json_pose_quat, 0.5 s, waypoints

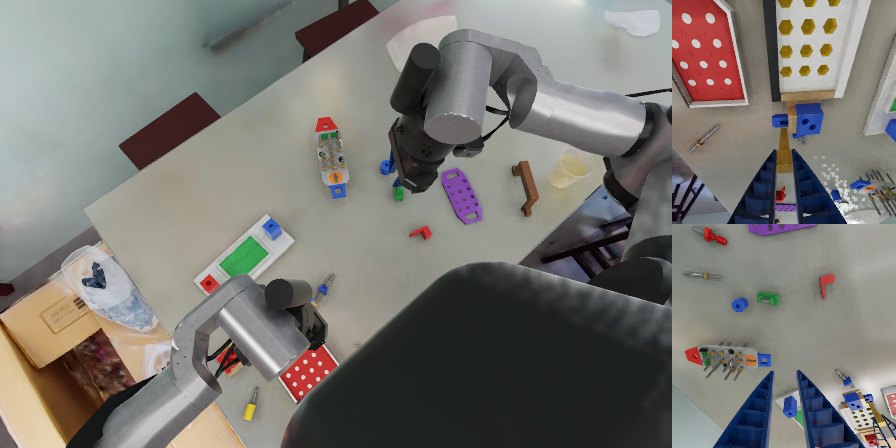R 350 -311 191, 15 5 -99, -87 47 -11, 22. L 280 -58 92, 6 -26 -96, 100 -1 6, 14. Camera 142 -1 886, 28 -23 -93, -64 -76 0
{"right": {"position": [0.350, -0.311, 0.191], "rotation": [0.078, -0.513, 0.855, -0.020], "gripper": 0.022}, "left": {"position": [0.280, -0.058, 0.092], "rotation": [0.114, 0.707, 0.695, -0.072], "gripper": 0.014}}

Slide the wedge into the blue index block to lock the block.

{"right": {"position": [0.351, -0.310, 0.191], "rotation": [0.079, -0.512, 0.855, -0.018]}, "left": {"position": [0.281, -0.057, 0.088], "rotation": [0.112, 0.706, 0.696, -0.070], "gripper": 0.000}}
